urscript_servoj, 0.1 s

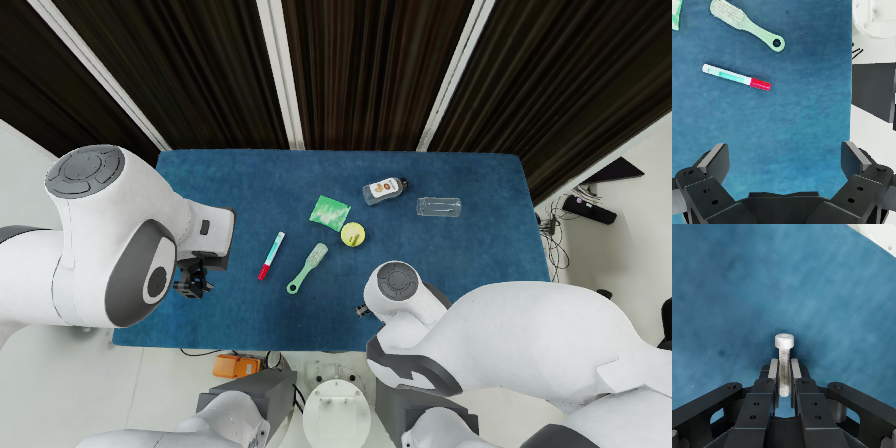R joints -1 10 23 -163 -27 171 149, 302 -85 20, 0 0 -100, -56 83 0, 8. L joints 1 -41 0 -155 0 112 45, 321 255 302, -3 -1 -100, -100 -2 3, 85. Camera 193 13 894, 35 3 -94, 7 -100 0
servoj([-0.0238, 0.1705, 0.4015, -2.8531, -0.4630, 2.9912, 2.5979]) # right
rq_move(232) # right
servoj([0.0102, -0.7139, 0.0083, -2.6981, 0.0003, 1.9580, 0.7835]) # left
rq_move(0) # left

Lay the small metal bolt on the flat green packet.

servoj([-0.0566, 0.1475, 0.4387, -2.8689, -0.4212, 2.9857, 2.5621]) # right
rq_move(254) # right
